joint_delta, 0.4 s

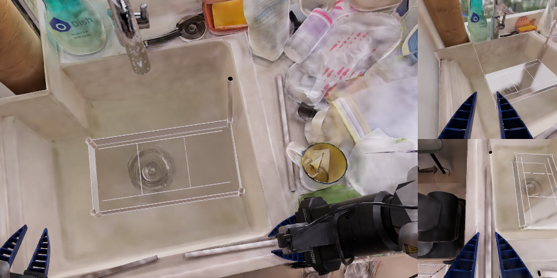R joints -61 -90 88 -137 92 -24 51, 213 -109 40, 2 63 -77, 100 -1 2, 24. L joints 58 61 16 -143 -154 -5 -113, 295 293 119, 85 -31 -42, -34 -94 1, 30. Camera 188 22 910, 26 -5 -96, -19 -98 0

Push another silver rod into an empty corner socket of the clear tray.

R508501503509482505483499 L500500500500500500500501
